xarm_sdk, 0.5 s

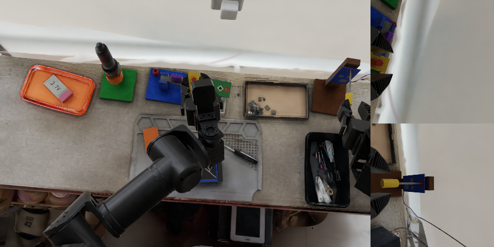R 461 -344 213, 76 -10 -64, -14 -99 0, 30. L 546 36 135, 84 16 -51, 19 -98 1, 32. Camera 155 48 1155, 26 1 -97, 4 -100 0
right.set_servo_cartesian([461.1, -344.0, 213.3, -179.6, -50.2, -8.4])
right.set_gripper_position(266)
left.set_servo_cartesian([546.3, 35.9, 134.9, 179.3, -59.2, 11.8])
left.set_gripper_position(290)

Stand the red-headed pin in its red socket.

right.set_servo_cartesian([461.0, -343.9, 213.1, -179.6, -50.2, -8.4])
right.set_gripper_position(278)
left.set_servo_cartesian([554.6, 37.6, 125.3, 179.4, -60.0, 11.6])
left.set_gripper_position(210)
